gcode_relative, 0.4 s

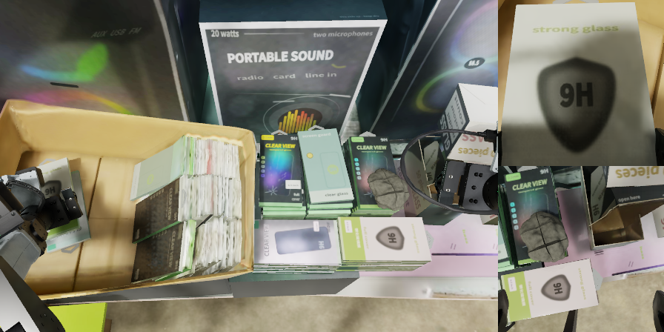R 271 -357 998, 48 -12 -87, -25 -97 0, 98. L 373 454 783, 65 20 -73, 30 -95 2, 96. Camera 48 23 1537, 47 -3 -88, -5 -100 0

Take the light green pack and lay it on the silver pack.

T1 G91 G1 X0.0 Y0.0 Z0.0 A-0.1 B-0.2 C0.1 S98.2
T2 G91 G1 X-1.1 Y-0.3 Z-20.4 A0.0 B0.1 C-0.1 S84.0
